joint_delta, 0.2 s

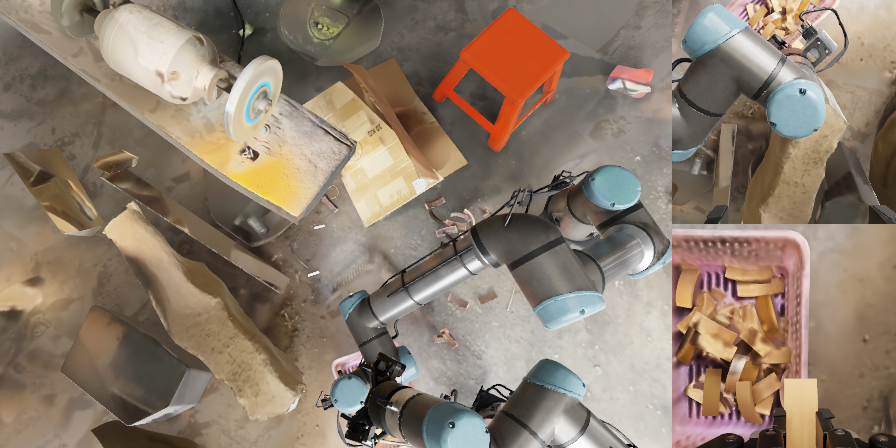R joints 140 -37 72 -124 -89 97, 376 371 204, -1 1 -100, 72 69 0, 22. L joints 72 -125 112 -102 -83 -16, 376 360 677, 44 0 -90, 0 100 0, 87. Camera 410 376 1716, 11 -26 -96, -92 -40 0

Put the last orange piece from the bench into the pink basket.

R570559514428495573478 L500500500500500500501
